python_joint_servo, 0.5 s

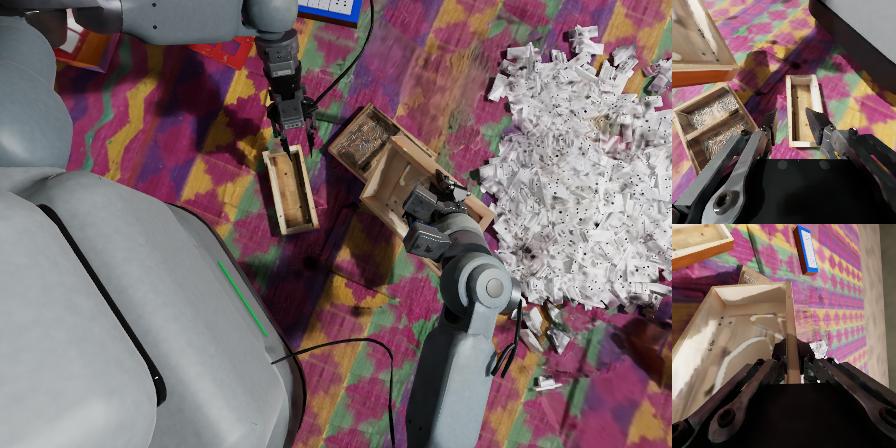R joints -45 56 -14 98 -37 0 -49, 453 -9 212, 34 57 -75, 71 36 60, 14. L joints 47 -42 15 -75 -2 -23 72, 274 179 120, -28 -67 -69, -93 38 1, 38. Camera 206 -47 1233, 4 6 -100, 83 -55 0
right.servo_j([-0.788, 0.973, -0.237, 1.715, -0.642, 0.008, -0.850])
right.gripper.move(0.014)
left.servo_j([0.822, -0.728, 0.263, -1.309, -0.042, -0.409, 1.259])
left.gripper.move(0.038)

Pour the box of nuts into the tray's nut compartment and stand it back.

right.servo_j([-0.659, 1.077, -0.394, 1.691, -0.943, 0.040, -0.810])
right.gripper.move(0.000)
